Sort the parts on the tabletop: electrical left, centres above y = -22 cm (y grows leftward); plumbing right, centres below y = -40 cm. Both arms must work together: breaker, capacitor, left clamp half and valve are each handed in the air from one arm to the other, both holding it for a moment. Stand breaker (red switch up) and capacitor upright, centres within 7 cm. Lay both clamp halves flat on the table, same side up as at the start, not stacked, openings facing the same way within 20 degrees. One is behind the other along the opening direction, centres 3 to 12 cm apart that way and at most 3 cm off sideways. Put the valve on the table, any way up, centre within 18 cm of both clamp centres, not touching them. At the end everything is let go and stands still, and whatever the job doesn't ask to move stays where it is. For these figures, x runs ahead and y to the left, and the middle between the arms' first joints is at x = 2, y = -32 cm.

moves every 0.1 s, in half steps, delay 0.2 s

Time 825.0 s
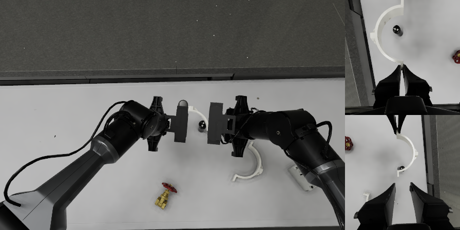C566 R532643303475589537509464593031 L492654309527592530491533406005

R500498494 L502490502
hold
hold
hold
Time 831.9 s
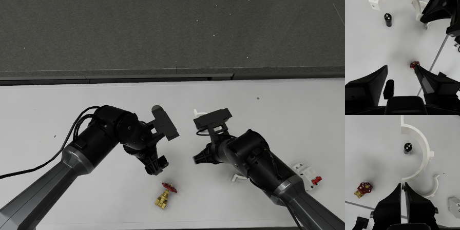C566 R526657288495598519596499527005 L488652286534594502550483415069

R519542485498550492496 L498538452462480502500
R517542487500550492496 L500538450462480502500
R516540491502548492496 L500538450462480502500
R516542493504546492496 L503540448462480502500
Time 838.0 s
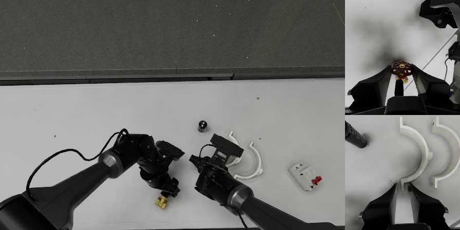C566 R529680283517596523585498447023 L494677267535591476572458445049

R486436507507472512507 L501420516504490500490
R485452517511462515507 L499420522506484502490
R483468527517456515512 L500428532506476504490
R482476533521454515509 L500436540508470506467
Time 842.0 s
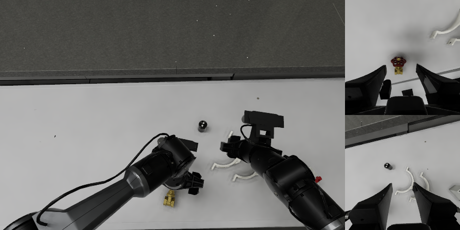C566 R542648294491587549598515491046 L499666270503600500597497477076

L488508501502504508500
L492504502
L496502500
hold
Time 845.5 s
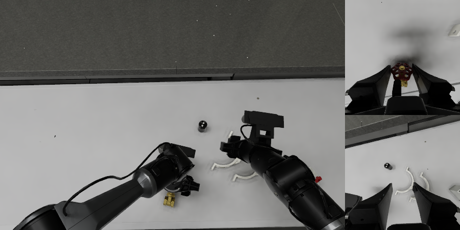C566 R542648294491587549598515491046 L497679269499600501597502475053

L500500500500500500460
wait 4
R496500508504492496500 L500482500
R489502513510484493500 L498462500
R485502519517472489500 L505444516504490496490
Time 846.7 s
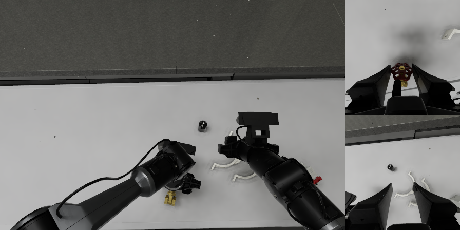C566 R539648297487582556599510508046 L498673272501600503598499482053

R477500521527462479506 L524452571517456481490
R477498519527462481506 L524456573517456481490
R475496517527462481500 L526460577517456479490
R473494515529464481500 L526462581517456477490
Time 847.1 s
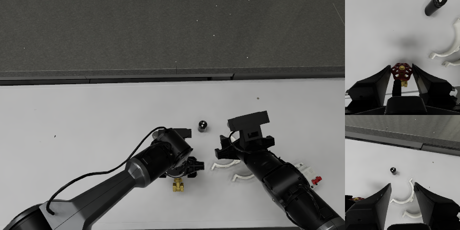C566 R537648299483575564596497529053 L501668281506599510600493505053

R475492513529466483500 L526460583519456475490
R473492511529466483500 L526458585519456473490
R471490511531466484500 L528454587519456473490
R469488510531466484500 L526450589519458471490
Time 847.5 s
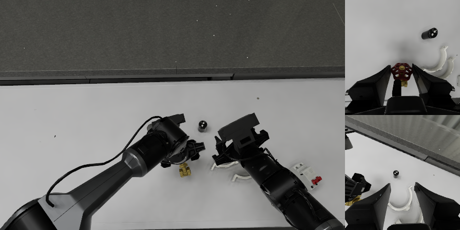C566 R533648300477567570587482546054 L503665292512598518595484527053

R468488508531468484500 L524446589522458469490
R468488508533468484500 L521442591522458467490
R468488508531472488500 L521438591522460467490
R474488509522480495500 L520442571519472475490
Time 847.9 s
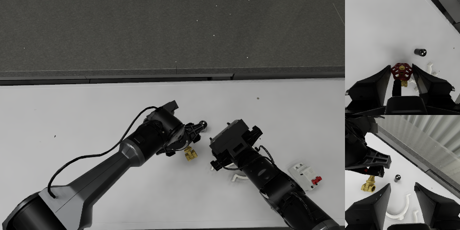C566 R529647301469559575573464559054 L505663302516595527584472546053

R473490511520482497500 L519442565519476477490
R473492513520484497500 L517440559519478477490
R473492515520484495500 L517438559519478475490
R475490515518488497500 L517438559519480477490
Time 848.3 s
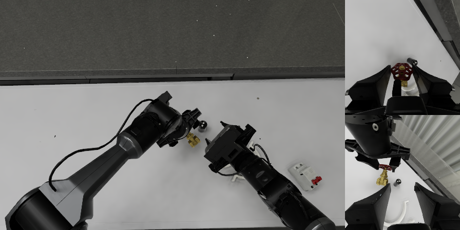C566 R525647301462552576562452563054 L506661310519592533573464558053

R483490511512494503500 L518442547519486481490
R485490515508498504500 L518442543519490481490
R485492517506498506500 L516442541519490481490
R483494519506498506500 L516440543519490481490
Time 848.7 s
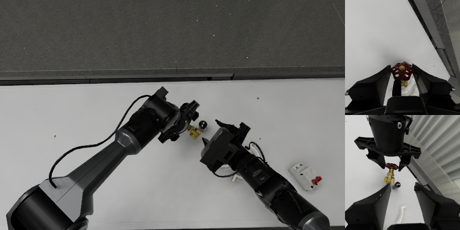C566 R523648302461550577557447563054 L506659314520591536568461562053

R483490523508498508500 L516438545519488481490
R481486525510498508500 L518436545519488481490
R483484523508500508500 L518438543519490481490
R485480519508500506500 L518440537519494483490
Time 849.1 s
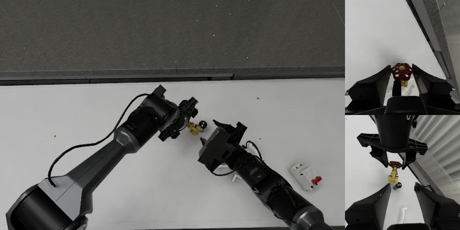C566 R522650304459550576555447564054 L505658316520590538564458565053

R489478515508502508500 L516442533519496485490
R491478514506502508500 L516444531517496485490
R493478514506502508500 L519444529517496485490
R493478514506502508500 L519444529517498487490
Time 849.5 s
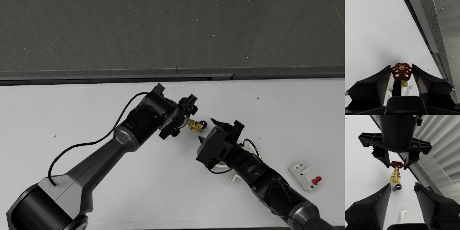C566 R521650305459550577555446564054 L505658317521590539563457565053

R494482510506502508500 L519444529517498487490
R496488506504502506500 L515452525515498489490
R498494502 L507466514510498491490
L504478508506500494490
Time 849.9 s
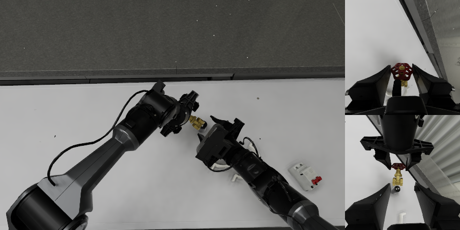C566 R521648306458547578557447562054 L507654320524587543560452564053

L502484504
L500492500
L500496498
L500496498
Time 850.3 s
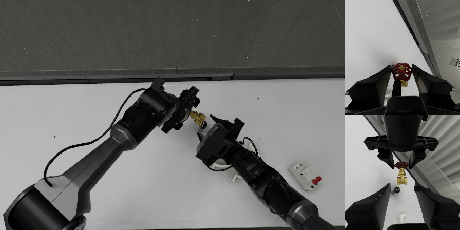C566 R520648306458546578558447562054 L508652321525586545559449563053

hold
hold
hold
hold
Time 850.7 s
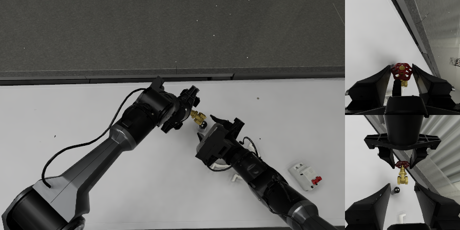C566 R520648306458546578557447562054 L508651321526585546559449562053

R496508510498502500500
R491514522496504500500
R487518529
R487518529
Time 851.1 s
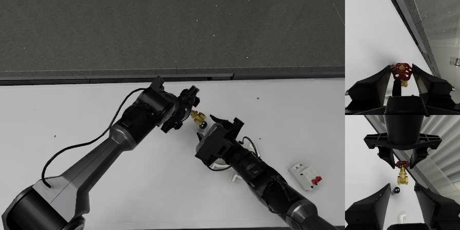C566 R519649308459547578558447562054 L507651321526585546559449562053

R489514521
R491508518
R491504516
R491504516
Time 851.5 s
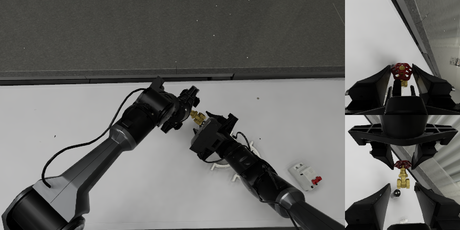C566 R518652311460548578558448562054 L507651321525585545559449562053

R493502514
R493502514
R493500514
R496498510502500500491
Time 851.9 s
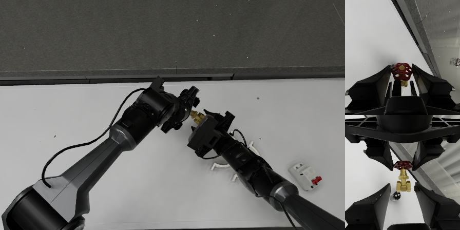C566 R517654314460549578558448562054 L507651321525585545559449562053

R498496504502500500491
R498494502502500500495
R498492500
R498492500
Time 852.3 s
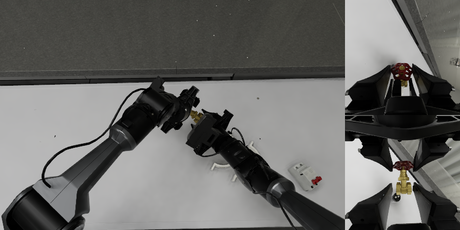C566 R516654315460549578558448562046 L507651321525585545559449562053

R500492500
R500494500502500500460
R500494500502500500460
R500494500502500500469
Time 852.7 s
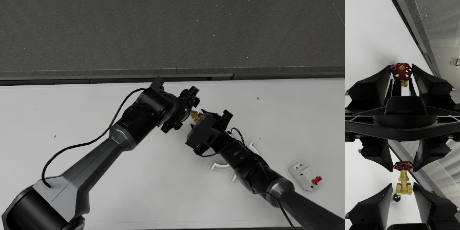C566 R516654315460549578558448562032 L507652321525585545559449562053

R500496500502500500470
R498496500502498500470
R498496500502498500470
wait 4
L500500500500498500520
L502500500500498500520
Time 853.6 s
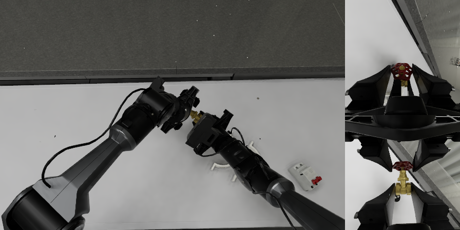C566 R516654315460548578558448562031 L507651321526585545559449562054

L500500500500500500517
L500504500
L498506500
L500506498
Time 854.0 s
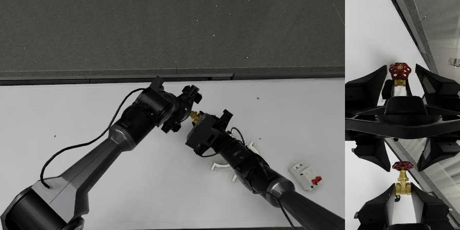C566 R516654315460548578557447562031 L508651321526585546558448563072

L500506498
L500506500
L498506500
R511492485 L492490492
R519484471498502502490 L489476481
R542488470494514508490 L483460473
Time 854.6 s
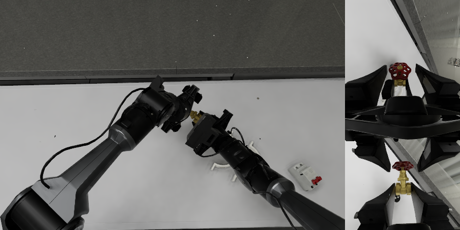C566 R516653313460548578558448562031 L508650321526585546559448562072

R561496477487524511490 L480450467
R577512492481534515490 L478448465
R584524504477538519490 L478450467
R580530510477540521490 L481450471
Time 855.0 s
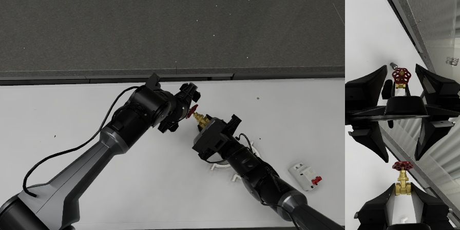C566 R524651310466548581569454557031 L505641318526584547558447562072

R577534514477540523490 L485446473
R575538514477540523490 L489446477
R576540512477540523490 L491448478
R574548510477540521490 L495470482
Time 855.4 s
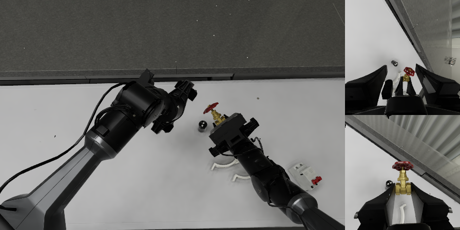C566 R536653313477552582585470543031 L502631315525585547558448562072

R572556508477540521490 L499488486
R572562508477540521490 L502500490
R572562506477540523490 L504504492
R572566504479538521490 L504504494
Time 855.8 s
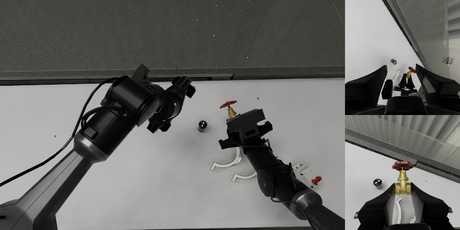C566 R547659315489557581596485524031 L501628314525585547558448563072

R566566503483536519490 L504504494
R548554500487526513490 L504502494
R536550500490520509490 L504502496
R530548498492514506490
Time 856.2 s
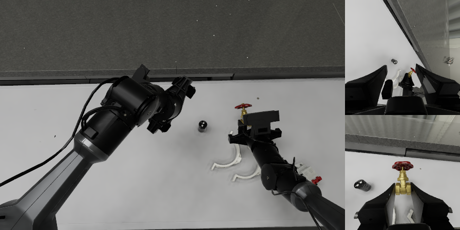C566 R556666316498562579600497505031 L501628313525585546558448563072

R526548497492512504490
R524546495492510504490
R516536495492506502490
R510532495494504500490
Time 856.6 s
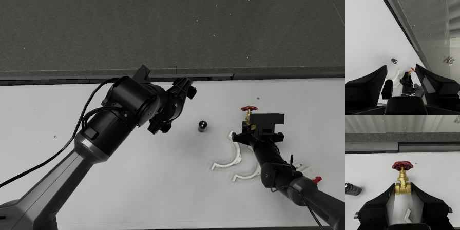C566 R559670316501563578600500498031 L502628313526585546558448563072

R504532494494500498490
R504534494494498498490
R502534494494498498490
R500534494494498496490
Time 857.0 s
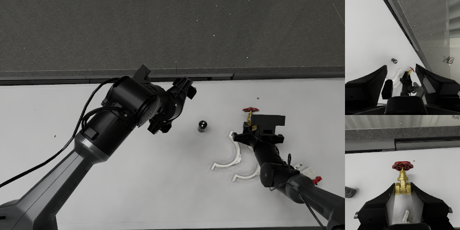C566 R561673317503563577600501495031 L502628313526585546558448563072

R500532494494496496490
R500526492494496496490
R498522492494496498490
R498518492494496498490
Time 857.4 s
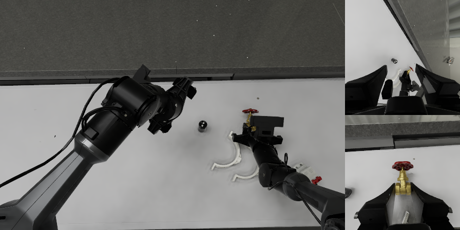C566 R561676317504564577600501494031 L502628313526585546558448563072

R498516492494496498490
R500516492494496496490
R500516492494496496490
R500514492494496496490
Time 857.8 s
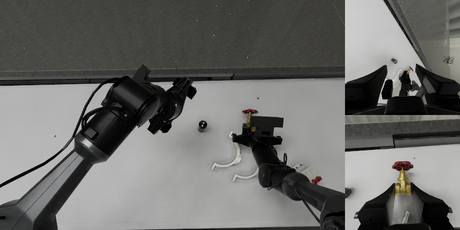C566 R561676317503564577600501495031 L502628313526585546558448563072

R500510494
R500506496
R500506498
R500504498
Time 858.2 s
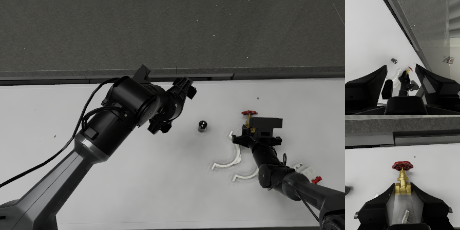C566 R561677316503564576600500496031 L502628313526585546558448563072

hold
hold
hold
hold
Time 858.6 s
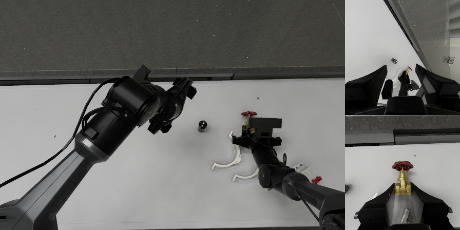C566 R561678316503566575600500496031 L502628313526585546558448563072

hold
R500508502
R500516502
R500518502502500502490
R500514504
R500506504506500502490
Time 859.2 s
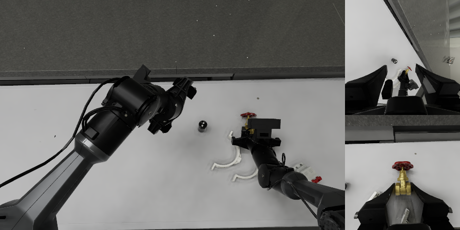C566 R561680315503567574600499497031 L502628313526585546558448563072

hold
R500504500502502502520
R500504498500502502520
R500504498500502502517
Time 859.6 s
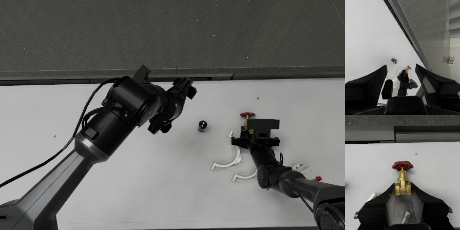C566 R561680316502565576600499498040 L502628313526585546558448563072

R500506496
R500506496
R500504496
R500502496
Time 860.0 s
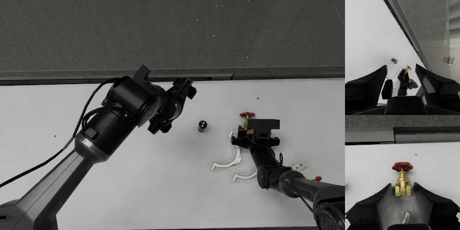C566 R561681317503564577600500497049 L502628313526585546558448563072

R500502498
hold
R501484488
R499468478
R508450464496500498500
R514442459494500496500
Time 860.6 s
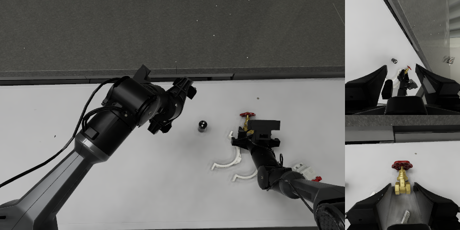C566 R561679315503565576600500496049 L502628313526585546558448563072

R536450456487498489500
R558464459479498485500
R572476460473498481505
R576484460469496480505
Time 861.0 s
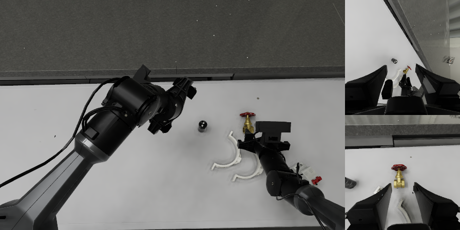C566 R566670309505567574600497496049 L502628313526585546558448563072

R576484462469492482506
R574484460469488484500
R568486453467486486505
R567488449467484488500
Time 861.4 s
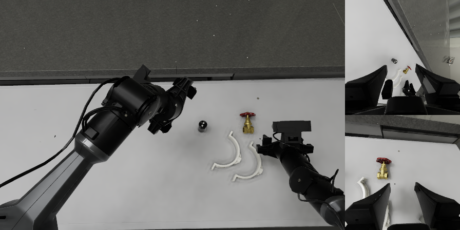C566 R581666302511578562599487500058 L502628313526585546558448563072

R563488441466480490500
R559488437466478492500
R549486432468476498500
R544488428468476502500
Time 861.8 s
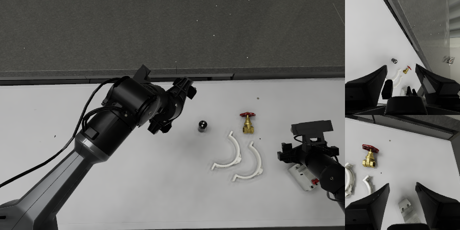C566 R591663295512585552598481509060 L502628313526585546558448563072

R534488424470472506500
R526488419472470509500
R516488417473466515500
R506490420477466519500
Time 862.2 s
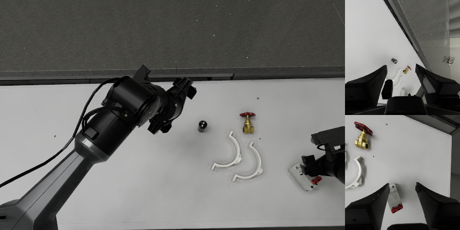C566 R602659282508591540595481525060 L502628313526585546558448563072

R493494438483472519500
R481504447487474521500
R472510453489474525500
R468514456491474528500
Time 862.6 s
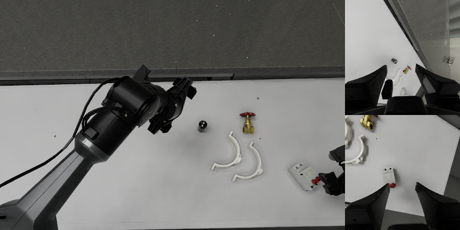C566 R607658274502594535592484536060 L502628313526585546558448563072

R466514464493476528500
R461520476493482528500
R459522488495486526500
R456524494495490526500
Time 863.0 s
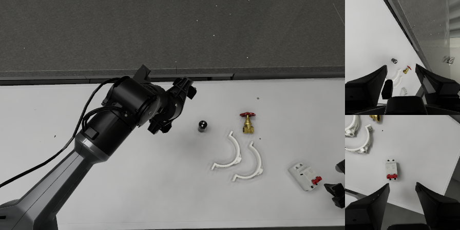C566 R608659268497594533588487546060 L502628313526585546558448563072

R454528494495492528500
R454530494495492528500
R456528494495492526500
R458520494495494524500
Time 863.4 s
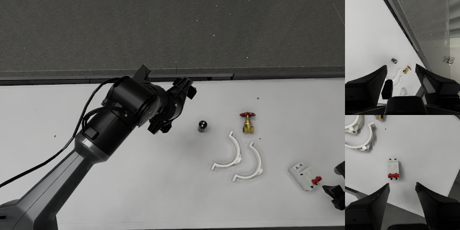C566 R607661268493595532587490548060 L502628313526585546558448563072

R460514494495494522500
R458512494495496524500
R458512492495494524500
R458512492495494524500
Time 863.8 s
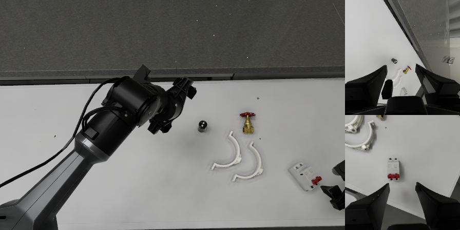C566 R607662268494594532587489548060 L502628313526585546558448563072

R460510492495494522500
R468506492495496516500
R476502493497498512500
R486500495498498506500
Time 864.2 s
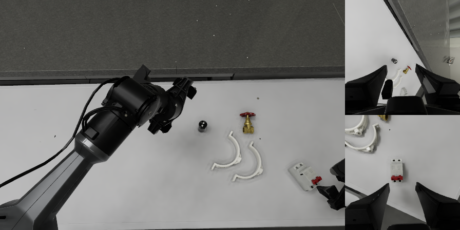C566 R604663268487594531587496549060 L502628313526585546558448563072

R492500498
hold
hold
hold
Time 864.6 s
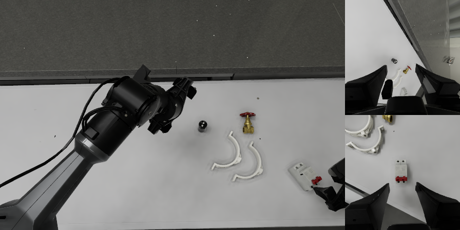C566 R602663268484594530587499550060 L502628313526585546558448563072

R498514500
R494530500
R494542504
R498546510500500498500
R499542516
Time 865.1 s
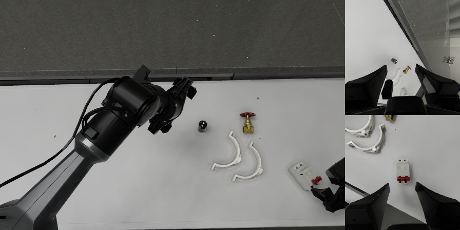C566 R601667267483594529587501550060 L502628313526585546558448563072

R501538514
R501530512
R501524510
R502520508
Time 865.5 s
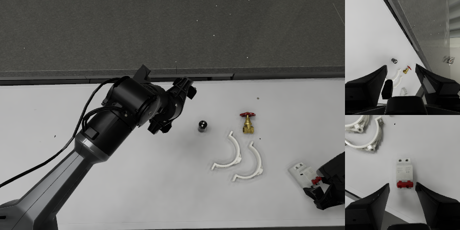C566 R600673268482594529587501549060 L502628313526585546558448563072

R502520508
R502518506
R502516506
R502516506
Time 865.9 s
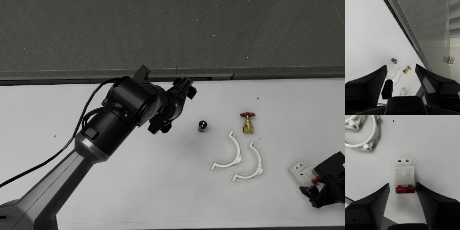C566 R599677270483594529587501549060 L502628313526585546558448563072

R504510504502498498489
R504506502502498498489
R504502502502498496494
hold
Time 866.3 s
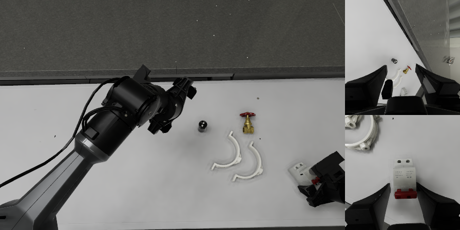C566 R599678270482594529587501550050 L502628313526585546558448563072

R504502500
hold
R502500500500498498460
R502500500500500498460
